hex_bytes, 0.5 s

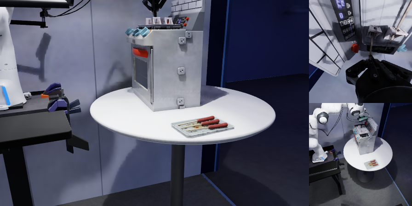R 4 -76 1401, 3 86 51, -95 18 -24, 4. Camera 367, 0 29 96, 100 0 0

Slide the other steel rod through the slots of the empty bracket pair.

7D68067E9800800800FF6
